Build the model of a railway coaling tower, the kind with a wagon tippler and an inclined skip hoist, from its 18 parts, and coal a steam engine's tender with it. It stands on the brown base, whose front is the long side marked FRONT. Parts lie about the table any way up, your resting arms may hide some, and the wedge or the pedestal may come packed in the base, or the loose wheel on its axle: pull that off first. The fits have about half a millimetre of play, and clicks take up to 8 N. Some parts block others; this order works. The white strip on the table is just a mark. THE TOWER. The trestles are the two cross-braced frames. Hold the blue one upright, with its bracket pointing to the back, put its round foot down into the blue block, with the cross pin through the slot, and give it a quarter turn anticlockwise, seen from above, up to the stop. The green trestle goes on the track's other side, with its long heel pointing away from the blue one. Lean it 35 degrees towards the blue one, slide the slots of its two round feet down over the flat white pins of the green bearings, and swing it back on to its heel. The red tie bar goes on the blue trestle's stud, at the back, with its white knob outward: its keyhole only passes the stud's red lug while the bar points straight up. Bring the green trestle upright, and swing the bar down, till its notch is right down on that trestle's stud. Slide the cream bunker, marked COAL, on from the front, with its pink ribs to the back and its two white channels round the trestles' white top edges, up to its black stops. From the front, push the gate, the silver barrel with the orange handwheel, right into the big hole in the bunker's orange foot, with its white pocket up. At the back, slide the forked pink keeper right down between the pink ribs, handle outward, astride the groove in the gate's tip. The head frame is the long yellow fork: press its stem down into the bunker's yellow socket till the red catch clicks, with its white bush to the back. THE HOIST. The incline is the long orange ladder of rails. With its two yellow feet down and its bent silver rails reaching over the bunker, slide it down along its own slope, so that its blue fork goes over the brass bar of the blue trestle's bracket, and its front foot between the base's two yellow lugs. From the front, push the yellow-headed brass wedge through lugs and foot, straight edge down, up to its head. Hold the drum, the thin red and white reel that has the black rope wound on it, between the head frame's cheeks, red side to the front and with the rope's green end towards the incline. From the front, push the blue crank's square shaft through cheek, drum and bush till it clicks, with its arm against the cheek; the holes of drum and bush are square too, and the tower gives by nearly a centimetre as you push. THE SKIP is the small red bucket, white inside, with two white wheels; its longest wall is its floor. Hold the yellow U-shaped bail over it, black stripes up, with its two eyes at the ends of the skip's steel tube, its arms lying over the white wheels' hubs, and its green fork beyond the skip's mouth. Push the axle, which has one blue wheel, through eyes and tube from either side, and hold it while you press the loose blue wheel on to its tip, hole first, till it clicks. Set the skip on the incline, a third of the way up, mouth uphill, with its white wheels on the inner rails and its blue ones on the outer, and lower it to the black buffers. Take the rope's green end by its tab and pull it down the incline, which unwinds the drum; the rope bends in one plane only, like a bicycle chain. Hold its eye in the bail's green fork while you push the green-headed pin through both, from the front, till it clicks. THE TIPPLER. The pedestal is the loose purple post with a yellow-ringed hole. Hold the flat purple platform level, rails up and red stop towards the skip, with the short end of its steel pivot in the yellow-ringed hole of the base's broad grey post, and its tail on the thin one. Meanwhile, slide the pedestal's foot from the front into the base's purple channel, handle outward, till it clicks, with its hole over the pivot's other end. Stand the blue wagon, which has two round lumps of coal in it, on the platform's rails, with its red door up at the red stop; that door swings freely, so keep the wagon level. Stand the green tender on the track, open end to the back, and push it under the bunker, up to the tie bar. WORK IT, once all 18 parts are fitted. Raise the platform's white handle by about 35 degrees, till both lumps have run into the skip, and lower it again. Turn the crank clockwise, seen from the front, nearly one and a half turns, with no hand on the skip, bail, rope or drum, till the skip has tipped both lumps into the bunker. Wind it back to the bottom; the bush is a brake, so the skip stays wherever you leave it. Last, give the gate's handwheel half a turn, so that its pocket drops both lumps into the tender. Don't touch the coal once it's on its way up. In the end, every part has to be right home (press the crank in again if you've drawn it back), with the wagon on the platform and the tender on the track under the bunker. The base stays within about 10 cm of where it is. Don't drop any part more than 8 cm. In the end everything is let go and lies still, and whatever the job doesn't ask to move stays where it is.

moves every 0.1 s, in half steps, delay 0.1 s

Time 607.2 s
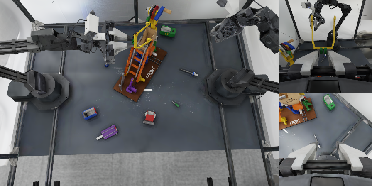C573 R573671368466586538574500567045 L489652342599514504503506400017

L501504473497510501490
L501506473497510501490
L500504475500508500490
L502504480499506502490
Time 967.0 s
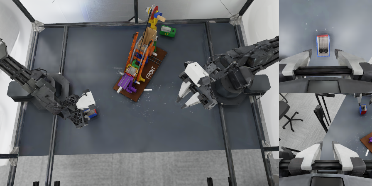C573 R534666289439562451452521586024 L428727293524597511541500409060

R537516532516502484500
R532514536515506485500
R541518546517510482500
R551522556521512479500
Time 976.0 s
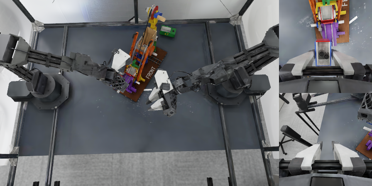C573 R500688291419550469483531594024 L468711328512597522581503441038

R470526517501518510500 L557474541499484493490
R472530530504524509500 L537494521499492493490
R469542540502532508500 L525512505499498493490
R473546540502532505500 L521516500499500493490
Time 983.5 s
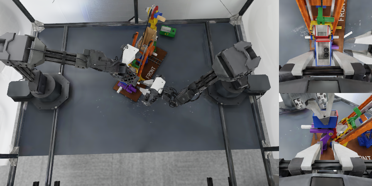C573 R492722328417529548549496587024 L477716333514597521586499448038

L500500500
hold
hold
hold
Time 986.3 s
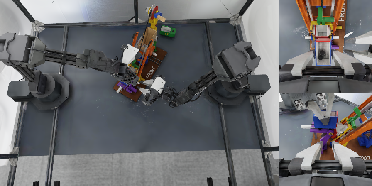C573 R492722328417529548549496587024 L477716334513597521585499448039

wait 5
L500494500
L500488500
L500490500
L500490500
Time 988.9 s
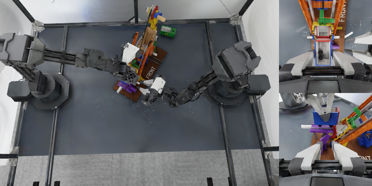C573 R492722328417529548549496587024 L477713334511597523586502449039

L499510497
L498510499
L499512497
L501512498
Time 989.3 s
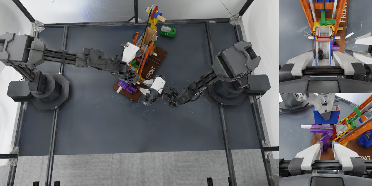C573 R492722328417529548549496587024 L477713335510597523586503449039

L500510496
L501504498
hold
hold
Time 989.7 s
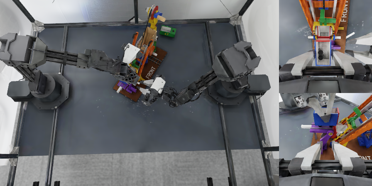C573 R492722328417529548549496587024 L477714334509597524586504449039

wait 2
L498504499
L498506499497502501490
L498506499
L497506498
L496506500
L497506501
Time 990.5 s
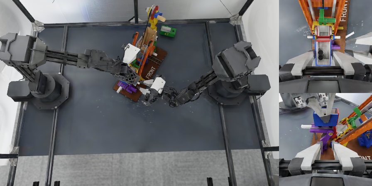C573 R492722328417529548549496587024 L477714334509597523586504449039

L496504503
L496506500
L496504500
L495504502
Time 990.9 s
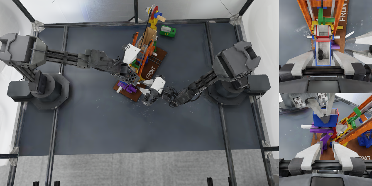C573 R492722328417529548549496587024 L477714334510597522586503449039

L497502501
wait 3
L497502501
L496502503
hold
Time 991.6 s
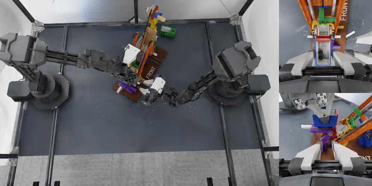C573 R492722328417529548549496587024 L476715334509597522586504448039

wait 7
L503502499
L501504498
L500504500
L500506500
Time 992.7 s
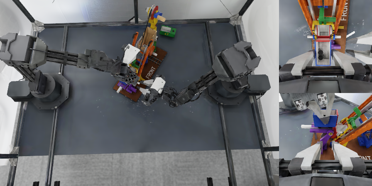C573 R492722328417529548549496587024 L477715334509597522586504448039

L500504500
hold
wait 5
L498502499502500501514
L500502500502500501509
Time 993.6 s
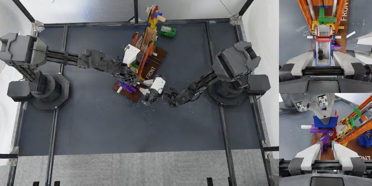C573 R492722328417529548549496587024 L477716334509597523586504448039

L500500500502500501507
hold
hold
hold
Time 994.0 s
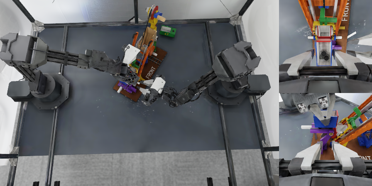C573 R492722328417529548549496587024 L476716335508597523586505449048

hold
hold
hold
hold
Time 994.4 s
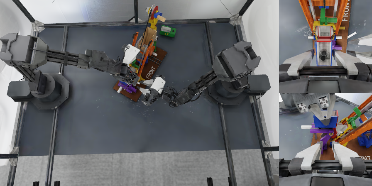C573 R492722328417529548549496587024 L476716335508597523586505449048

hold
hold
hold
hold
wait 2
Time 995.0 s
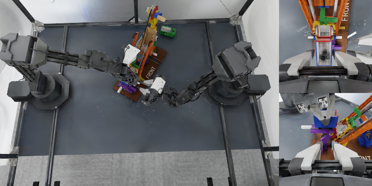C573 R492722328417529548549496587024 L476716334508597523586505449048

hold
hold
hold
hold
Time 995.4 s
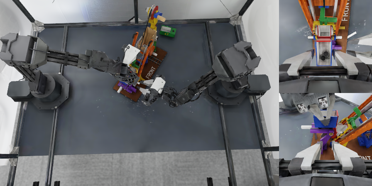C573 R492722328417529548549496587024 L476716334508597523586505449048

hold
hold
hold
hold
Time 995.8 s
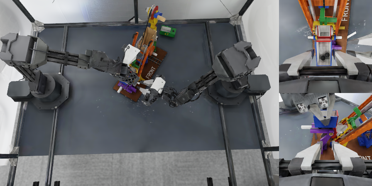C573 R492722328417529548549496587024 L476716334508597523586505449048

R524490506499502497500 L497486496
R546476512500502496500 L498472492
R565470516501502494538 L492452489499504497500
R574474516500502491538 L489438487497508496500
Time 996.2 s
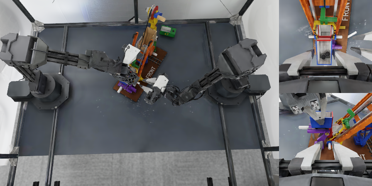C573 R499718330419530550551495586038 L476714334507597524586507449048

R578478516501502489524 L486432488497510494500
R576486529498502487505 L474430490497518494500
R572494540495502484500 L465428489498526492500
R564502545494502483500 L459432491496526491500
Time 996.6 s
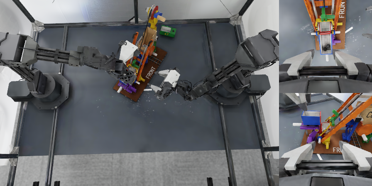C573 R511714334421536550550493586061 L473702332513597521580503440048

R549510560491500479500 L447442489497530494500
R536516571488500477500 L440442492497532494500
R525520562488500480500 L448454491498528495500
R513518562488498480500 L445458492498528495500
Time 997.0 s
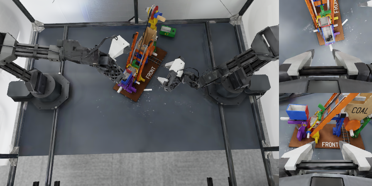C573 R518714345426547548551493586061 L465690330521596517568498426048

R508520564489492478500 L437458490499532493500
R505514556491496483500 L447468493498526495500
R506510558490496485500 L445470492501528494500
R504504562488492484500 L439472491501532494500
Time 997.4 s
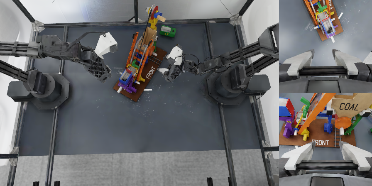C573 R521717354430558541546493588061 L456683329529595513553496415048

R505502558491494488500 L449480492501524494500
R512498560492496489500 L452484492501524494500
R520500562492492486500 L448484491503528495500
R520500559491496488500 L452486492503526495500
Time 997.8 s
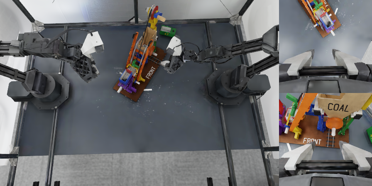C573 R524717365434566535540492591061 L447677327536593509537495407048

R529498562490500490500 L452494492503524495500
R526500547490496494500 L450496491503526495500
R525498541490498490500 L465502492502520497500
R528500541492498486500 L470504492503516499500
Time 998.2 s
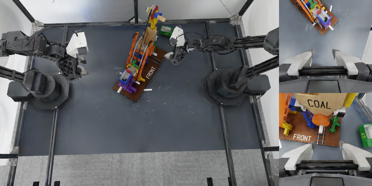C573 R530717374436570531540496592061 L439673326543590506523495403048

R539502549495492481500 L465506492504520497500
R553506562495492481500 L457504490505526496500
R559506563490496485500 L457504487506526494500
R556512563487496490500 L460506489505524496500
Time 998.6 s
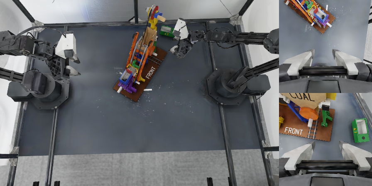C573 R538718382442578526535495594061 L432671325548588503510498401048

R551516565487494495500 L466510488505524496500
R534518549488496498500 L475512491503518499500
R525520550489496503500 L488514493501508503500
R519522556491494509500 L497516496
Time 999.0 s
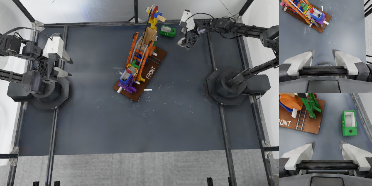C573 R546720391443580520529497596061 L427669324552585500500500400048

R519526568493496512500 L502518497
R517526576496500516500 L504518497
R507518550496502511500 L504516497
R505516544498502512500 L502518497
